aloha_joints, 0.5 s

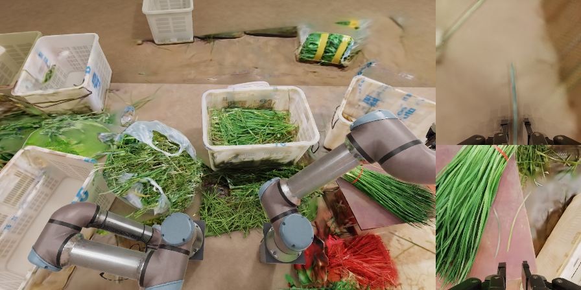R joints 21 -48 58 -99 -90 21, 400 -879 550, 0 0 -100, 100 0 0, 20. L joints 170 -2 134 -223 -90 196, -89 486 21, 0 0 -100, 91 -41 0, 19. Camera -174 49 1438, 54 3 -84, 3 -100 -1
[2.976, -0.028, 2.347, -3.900, -1.576, 3.416, 0.22, 0.366, -0.844, 1.004, -1.725, -1.566, 0.375, 0.23]

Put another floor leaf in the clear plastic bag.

[2.976, -0.014, 2.333, -3.898, -1.575, 3.416, 0.22, 0.366, -0.844, 1.004, -1.725, -1.566, 0.375, 0.22]
